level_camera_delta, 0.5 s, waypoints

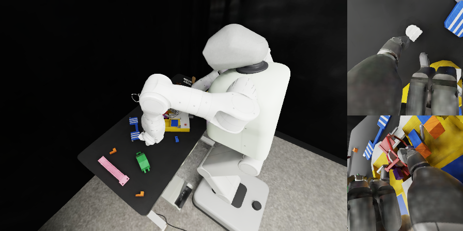R -55 852 813, -97 25 2, 3 3 100, 30, tips -46 -77 197, -45 -117 199, -24 -79 96, -4 -83 91, 16 -88 80. L -159 864 579, -49 87 -2, -1 1 100, 30, tips -45 75 197, -44 114 197, -25 76 100, -5 79 94, 14 83 85. Camera 935, 0 74 67, 100 0 0

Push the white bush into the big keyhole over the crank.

R500500500500500500485t500500500i500500500r500500500l500500500 L501501498500500500500
